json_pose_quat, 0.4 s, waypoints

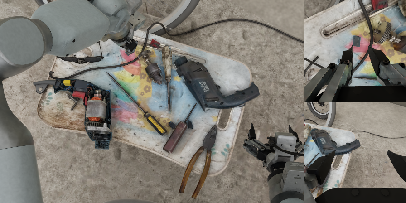R 421 -205 178, 81 14 -57, 17 -99 0, 92. L 591 225 44, 12 -7 -99, -47 -88 1, 27. Camera 115 31 1223, 27 7 -96, 24 -97 0
{"right": {"position": [0.421, -0.205, 0.178], "rotation": [0.038, -0.884, -0.075, -0.460], "gripper": 0.092}, "left": {"position": [0.591, 0.225, 0.044], "rotation": [0.020, 0.969, -0.239, 0.065], "gripper": 0.027}}

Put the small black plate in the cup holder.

{"left": {"position": [0.592, 0.226, 0.041], "rotation": [0.017, 0.968, -0.239, 0.067], "gripper": 0.028}}
